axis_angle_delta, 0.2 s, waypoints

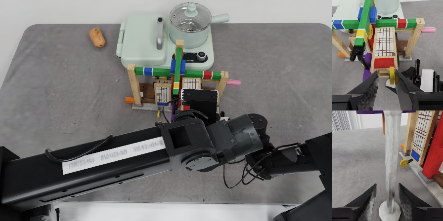R 275 -74 64, 30 91 -28, 95 -32 -1, 34. L 251 -63 229, 76 -3 -65, -5 -100 -2, 21. Camera -2 -1 702, 49 1 -87, 1 -100 0

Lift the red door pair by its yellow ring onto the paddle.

right position: -0.3 -1.8 0.9; rotation: 0.17 -0.88 -0.44 1.0; gripper: 3.4
left position: -2.2 -0.6 1.4; rotation: -0.61 0.57 -0.55 1.9; gripper: 2.2
